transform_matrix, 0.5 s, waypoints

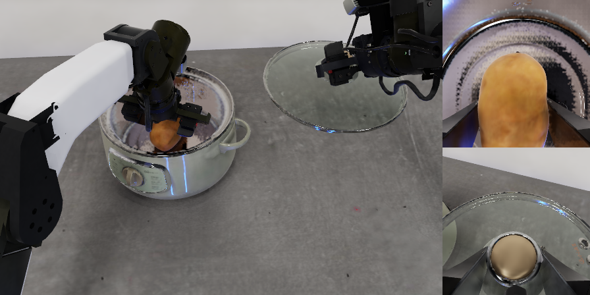R 493 -191 227, 75 25 -61, 31 -95 -1, 45. L 508 97 77, 35 -5 -94, -33 -94 -8, 55. Camera -35 24 610, 68 -3 -74, -5 -100 0
right matrix: 0.580 0.308 0.754 0.493 0.182 -0.951 0.249 -0.191 0.794 -0.007 -0.608 0.227; gripper: 0.045
left matrix: 0.878 -0.327 0.350 0.508 -0.332 -0.942 -0.045 0.097 0.345 -0.077 -0.935 0.077; gripper: 0.055

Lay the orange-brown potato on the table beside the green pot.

right matrix: 0.581 0.308 0.753 0.493 0.182 -0.951 0.249 -0.191 0.793 -0.008 -0.609 0.227; gripper: 0.000
left matrix: 0.857 -0.321 0.403 0.503 -0.332 -0.942 -0.046 0.100 0.394 -0.094 -0.914 0.150; gripper: 0.015
